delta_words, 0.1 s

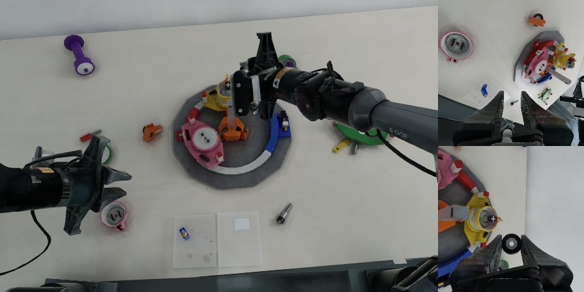R 37 533 426, -46 58 67, -7 -78 63, 29. L -198 531 183, 46 83 32, 37 -51 78, 27. Camera 695, -4 90 43, 100 4 0

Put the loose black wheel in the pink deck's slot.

R left 29 up 16 near 22 tipaway 6 ccw 6 tipright 1 close 29 L right 9 up 1 away 4 tipnear 6 ccw 4 tipright 5 open 1
